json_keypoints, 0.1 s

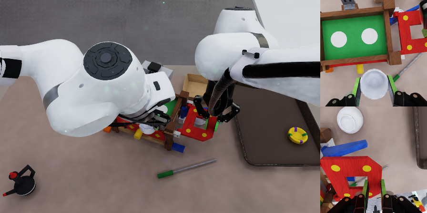R 445 -197 118, -30 6 -95, -30 -96 3, 26. L 401 -5 185, 32 -12 -94, -37 -93 -1, 53. Camera 12 -52 743, 63 2 -78, 3 -100 0
{"right": {"points": [480.4, -204.3, 232.6, 451.7, -175.0, 117.6, 438.2, -218.5, 118.8]}, "left": {"points": [362.8, 9.4, 297.3, 388.0, -39.2, 184.4, 414.9, 28.8, 184.8]}}

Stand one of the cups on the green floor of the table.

{"right": {"points": [480.3, -204.3, 232.7, 447.9, -187.0, 118.0, 441.9, -206.4, 118.6]}, "left": {"points": [394.4, 19.8, 306.3, 427.0, -10.3, 193.5, 439.1, 21.1, 193.7]}}
